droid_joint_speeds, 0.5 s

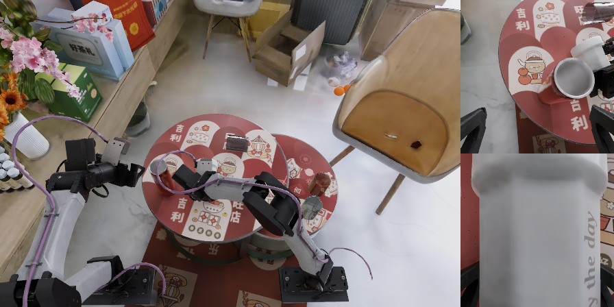R joints 56 128 87 -29 28 51, 341 48 36, 57 -1 -82, -1 -100 1, 89. L joints 5 64 56 -44 22 15, 302 272 232, 61 -32 -73, -36 -93 11, 89. Camera -129 -27 975, 54 -2 -84, -1 -100 2

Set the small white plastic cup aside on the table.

[-0.01, -0.47, -0.27, -0.16, -0.23, -0.44, 0.00, 0.00, 0.00, 0.00, 0.00, 0.00, 0.00, 0.01]
